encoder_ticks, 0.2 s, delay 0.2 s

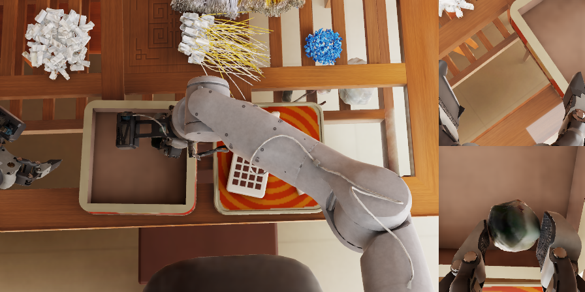R joints -16 -89 0 -54 -29 -31 52, 444 111 46, 0 40 -92, 100 -2 -1, 50. L joints 91 0 -69 -109 17 -12 -13, 413 345 155, 58 -41 -70, -58 -82 0, 107. Camera 188 2 1223, 20 0 -98, -2 -100 0
1870,1036,2048,1433,1723,1692,2640,50,3088,2048,1264,803,2247,1910,1903,107

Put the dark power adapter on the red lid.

1887,1053,2081,1388,1742,1702,2689,8,3088,2048,1264,803,2247,1910,1903,107
